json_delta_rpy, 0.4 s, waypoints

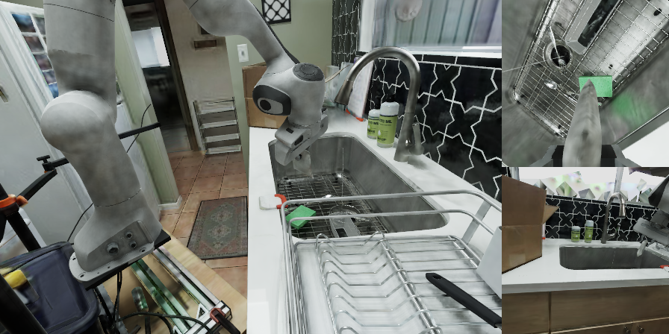R 486 -208 356, 31 30 -90, -95 15 -27, 20. Camera -111 -625 677, 60 67 -44, 70 -71 -12

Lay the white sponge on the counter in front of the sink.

{"arm": {"position": {"x": -5.0, "y": 67.4, "z": 7.9}, "rotation": {"roll": -1.1, "pitch": -14.9, "yaw": 21.0}, "grip": 0.19}}
